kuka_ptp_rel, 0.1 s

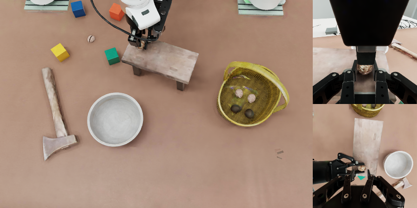R joints 27 18 28 -103 -10 118 -17, 380 -27 255, -1 0 -100, 97 -25 -1, 49. L joints -52 21 -19 -126 113 117 -145, 379 -26 208, 93 -25 -28, -25 -97 0, 32. Camera 873 49 1033, -31 -2 -95, -3 100 -1

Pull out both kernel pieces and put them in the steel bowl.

R: PTP_REL {A1 0.02, A2 0.18, A3 -0.03, A4 -0.20, A5 -0.12, A6 0.36, A7 0.09}
R: GRIP(49.1)
L: GRIP(0.0)
